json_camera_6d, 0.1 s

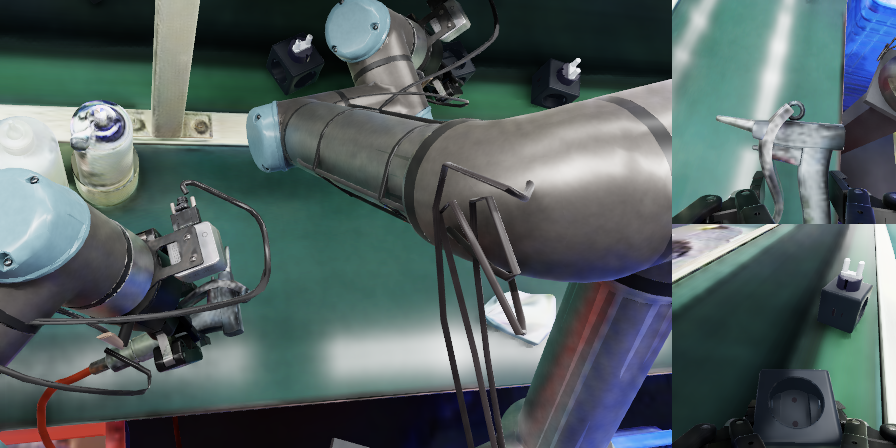R 173 -243 1051, 49 -4 87, 41 89 -19, 58. L -154 99 720, 18 33 93, 30 88 -37, 55. Camera 862, 27 -32 -91
{"right": {"position": [0.173, -0.243, 1.051], "rotation": [0.767, -0.453, -0.454, 0.415, 0.890, -0.188], "gripper": 0.058}, "left": {"position": [-0.154, 0.099, 0.720], "rotation": [0.937, -0.344, -0.057, 0.301, 0.880, -0.369], "gripper": 0.055}}

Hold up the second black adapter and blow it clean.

{"right": {"position": [0.175, -0.245, 1.041], "rotation": [0.767, -0.453, -0.454, 0.415, 0.890, -0.188], "gripper": 0.019}, "left": {"position": [-0.153, 0.098, 0.719], "rotation": [0.937, -0.345, -0.060, 0.300, 0.880, -0.368], "gripper": 0.014}}
